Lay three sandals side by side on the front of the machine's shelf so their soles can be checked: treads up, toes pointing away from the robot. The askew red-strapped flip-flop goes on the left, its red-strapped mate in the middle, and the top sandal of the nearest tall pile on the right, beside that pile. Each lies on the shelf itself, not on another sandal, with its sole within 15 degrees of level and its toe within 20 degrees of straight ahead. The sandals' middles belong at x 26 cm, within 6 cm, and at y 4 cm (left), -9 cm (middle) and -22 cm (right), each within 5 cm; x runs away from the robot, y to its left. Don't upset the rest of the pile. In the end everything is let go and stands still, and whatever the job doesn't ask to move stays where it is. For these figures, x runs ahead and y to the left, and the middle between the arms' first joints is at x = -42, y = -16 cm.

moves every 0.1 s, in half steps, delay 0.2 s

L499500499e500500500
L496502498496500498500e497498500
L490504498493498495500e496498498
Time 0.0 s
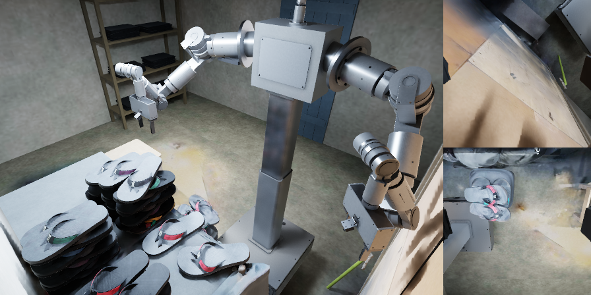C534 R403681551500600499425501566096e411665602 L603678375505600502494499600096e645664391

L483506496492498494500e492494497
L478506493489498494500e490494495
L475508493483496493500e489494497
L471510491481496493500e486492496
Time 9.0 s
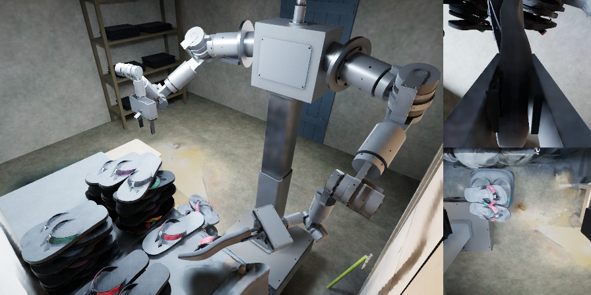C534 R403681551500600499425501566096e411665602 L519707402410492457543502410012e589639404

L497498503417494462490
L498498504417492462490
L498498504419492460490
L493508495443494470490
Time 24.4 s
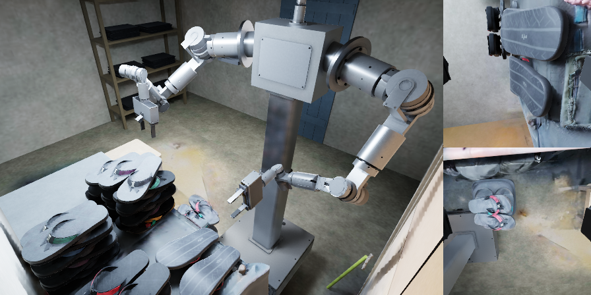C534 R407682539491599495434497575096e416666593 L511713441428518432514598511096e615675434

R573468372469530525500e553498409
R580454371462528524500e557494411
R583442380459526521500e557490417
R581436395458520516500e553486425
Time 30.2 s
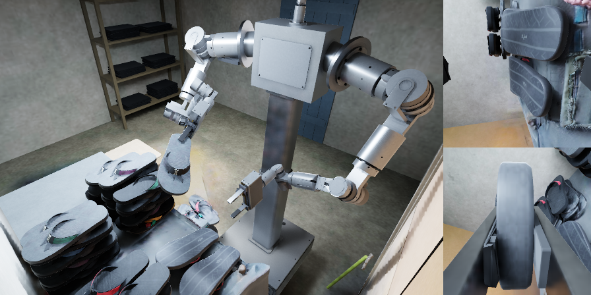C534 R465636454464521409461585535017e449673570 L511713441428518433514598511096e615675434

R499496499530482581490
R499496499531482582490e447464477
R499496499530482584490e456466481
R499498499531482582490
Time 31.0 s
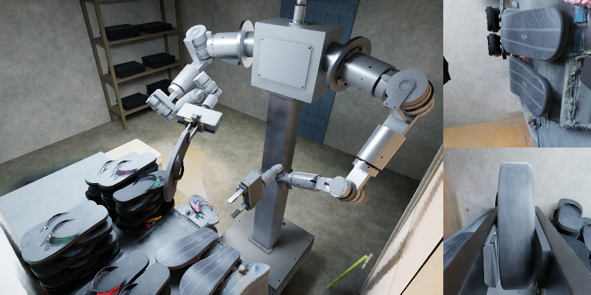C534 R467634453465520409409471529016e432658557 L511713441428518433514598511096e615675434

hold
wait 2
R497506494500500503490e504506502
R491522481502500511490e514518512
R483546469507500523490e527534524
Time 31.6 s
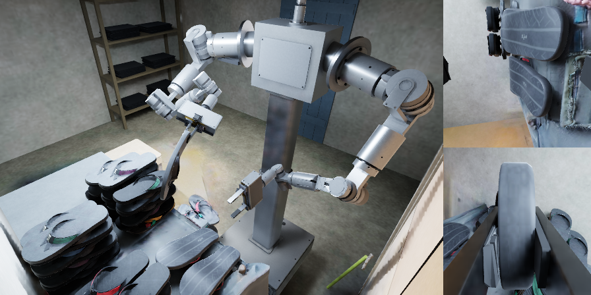C534 R467634453465519408410466527016e433659559 L511713441428518433514598511096e615675434

R478572461511500533490e538548536
R477598459516500542490e547556546
R479626465523498552490e554562557
R484648477527494559490e557562567
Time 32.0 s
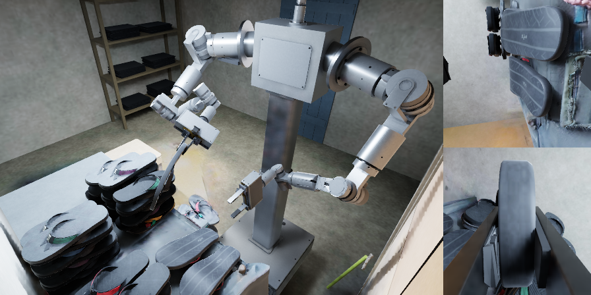C534 R462648445460517410422443524016e439667566 L511713441428518433514598511096e615675434

R495668491529488562490e557558572
R508676506534484561490e554550572
R519672518532482557490e552540566
R526652525529482547490e545532559
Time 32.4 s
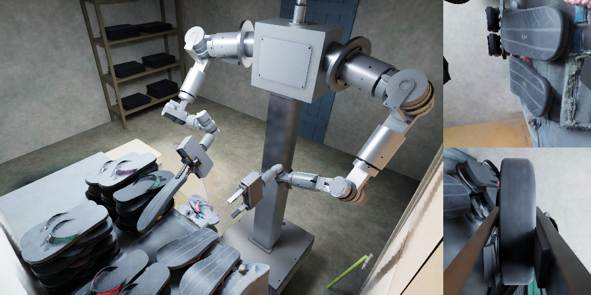C534 R461682441460517410457410502016e450679579 L511713441428518433514598511096e615675434

R525620528524484535490e535522544
R517574519514490522490e520512528
R505528509505496509490e508504509
R503504503
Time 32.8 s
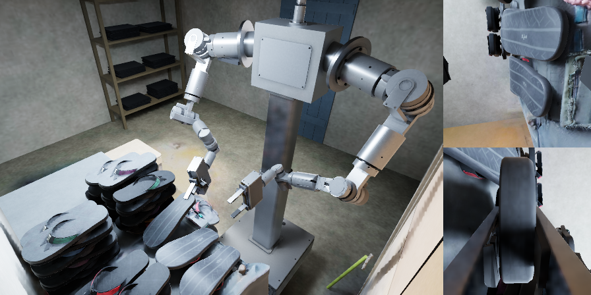C534 R465707446465522409484403483017e457684589 L511713441428518433514598511096e615675434

hold
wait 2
R495510494494500503490
R491518490490500504490
R496514496494500503490
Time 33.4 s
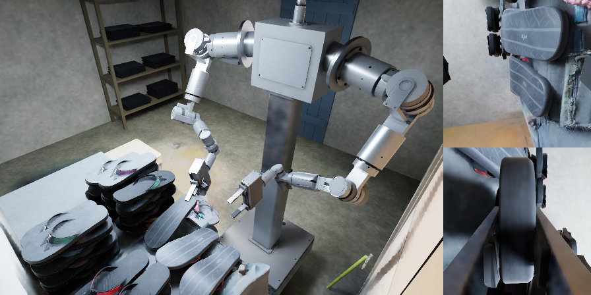C534 R465708446466519408485402485016e458685590 L511713441428518433514598511096e615675434

R495514494493500504490
R491520490490502507490
R497514494496500504490
R497512494494500503490
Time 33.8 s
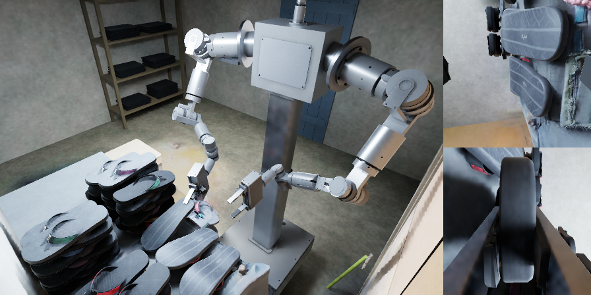C534 R463712444464512407489401491016e460685589 L511713441428518433514598511096e615675434

R489518491488500505490
R497512494493500504490
R497514494496500504490e526500493
R492520491491500505490e532498485
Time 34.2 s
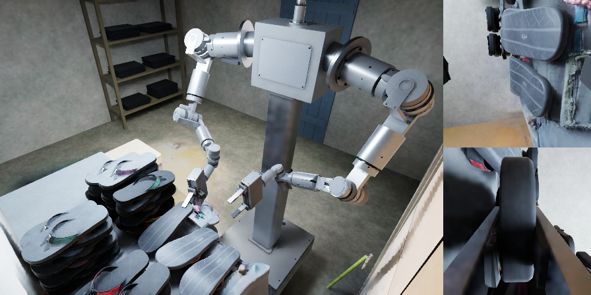C534 R462715443464506407491400496016e462684586 L511713441428518433514598511096e615675434

R496516496494500503490
R499514493494500503490
R493520493490500504490
R499510493493500504490e531494483
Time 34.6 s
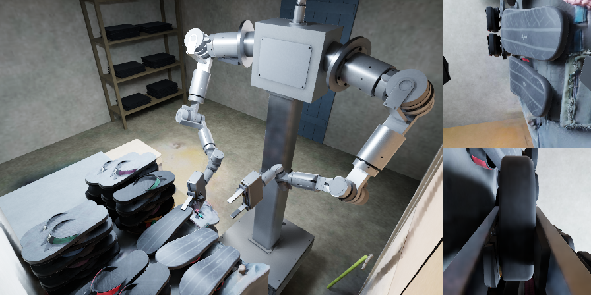C534 R460719442464501407494400502016e467683583 L511713441428518433514598511096e615675434

R498512491e536496489
R493524493
R497512494
R501506499501500501517
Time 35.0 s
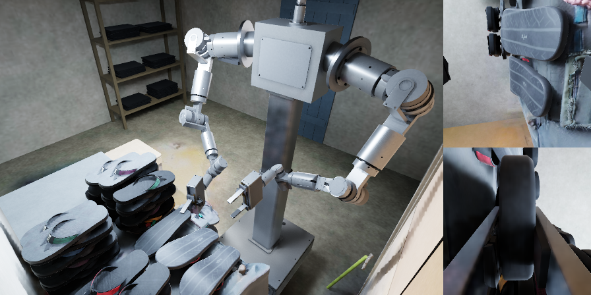C534 R459722440463497407495400505017e471682579 L511713441428518433514598511096e615675434

R503510503504500502517e519504510
R503510503506500503508e522504512
R501512504507500502500
R508506512
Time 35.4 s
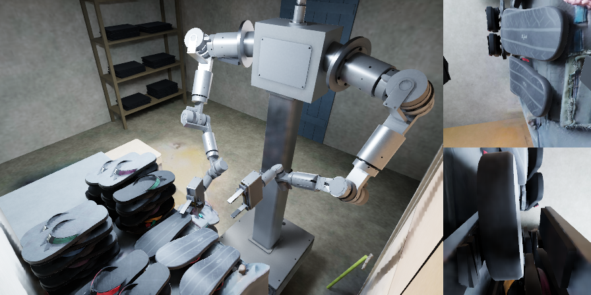C534 R459724440464499407497400503033e474682579 L511713441428518433514598511096e615675434

R512502522
R508504515
R508502515
R513500521
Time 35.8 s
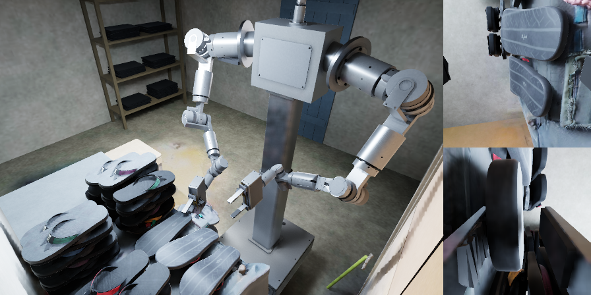C534 R461725443464500407498400500033e475683583 L511713441428518433514598511096e615675434

R508502515
R508502515
R512500522
R508502515
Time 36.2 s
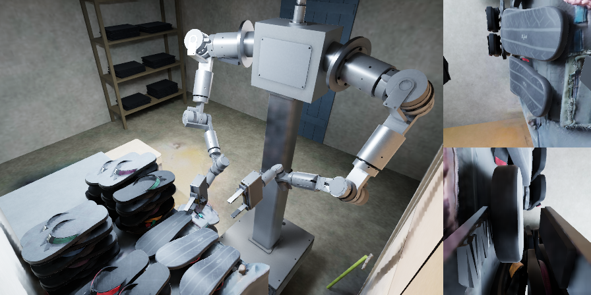C534 R463724446464500407498400501033e475685586 L511713441428518433514598511096e615675434

R508502515
R513500521
R508502515
R519472534507500496500
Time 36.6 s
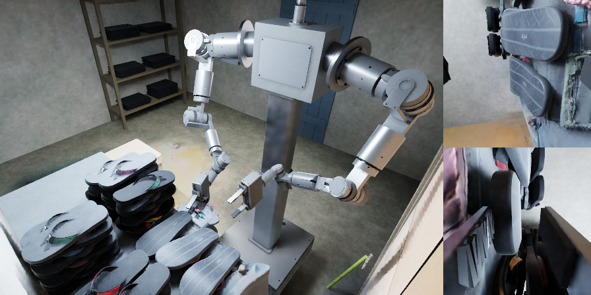C534 R466724450464500407498400501033e477686592 L511713441428518433514598511096e615675434

R537440559513500494500
R533434573516502491540
R536434573517502492540
R519462545507502493539
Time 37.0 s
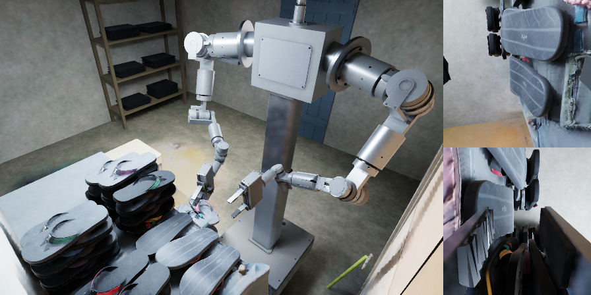C534 R472714460465510407495400492057e485688606 L511713441428518433514598511096e615675434

R502494514502502496523e529494514
R500502500501500499506e513496499
hold
hold
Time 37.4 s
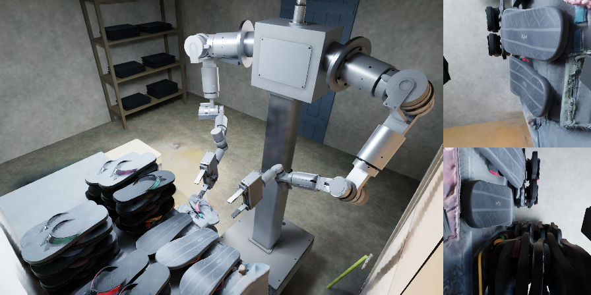C534 R475710465464514408492401488096e496687616 L511713441428518433514598511096e615675434

hold
hold
hold
hold
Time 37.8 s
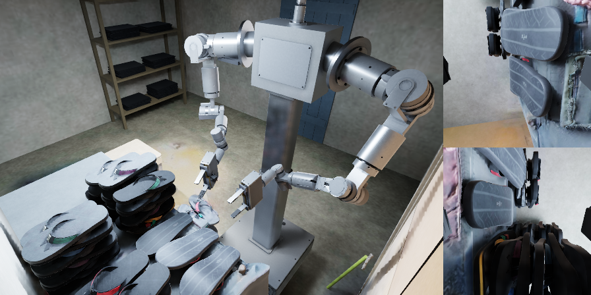C534 R475710465464514408492401487096e497686616 L511713441428518433514598511096e615675434

hold
hold
hold
hold
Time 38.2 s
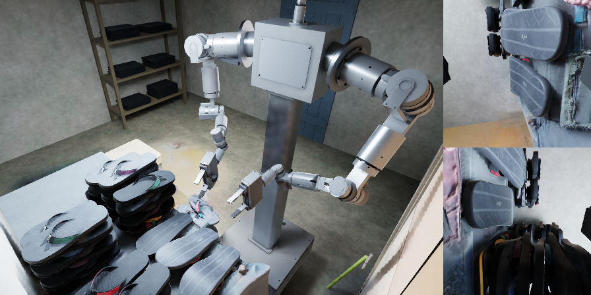C534 R475710465464514408492401488096e497686616 L511713441428518433514598511096e615675434

hold
hold
hold
hold
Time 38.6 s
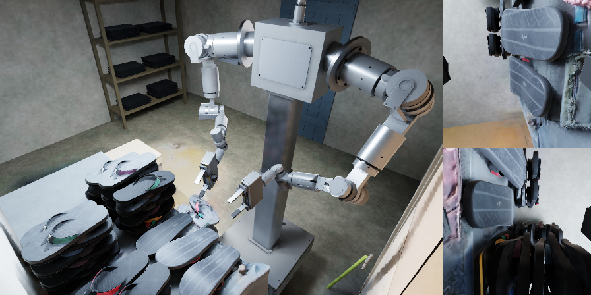C534 R475710465464515408492401487096e497686616 L511713441428518433514598511096e615675434

done
